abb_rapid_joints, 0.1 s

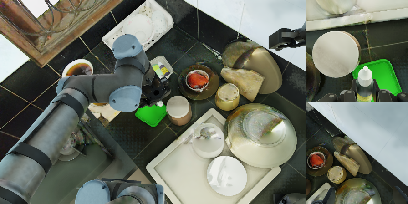R joints -42 -54 -110 -89 72 45, 362 -226 419, 42 0 -91, 0 -100 0, 88. L joints -89 -80 -129 -64 85 143, 359 155 137, -4 -8 -100, -61 79 -4, 26. Camera 11 -17 887, 41 22 -89, 8 -97 -21
T_ROB_R: MoveAbsJ [-42.0,-54.4,-109.7,-88.7,71.8,45.4], vmax, fine, tool0;
T_ROB_R: g_MoveTo 87.6;
T_ROB_L: MoveAbsJ [-88.8,-80.1,-128.8,-63.7,85.2,143.3], vmax, fine, tool0;
T_ROB_L: g_MoveTo 25.6;

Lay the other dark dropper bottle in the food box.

T_ROB_L: MoveAbsJ [-94.1,-91.1,-129.5,-33.2,100.6,141.8], vmax, fine, tool0;
T_ROB_L: g_MoveTo 0.3;
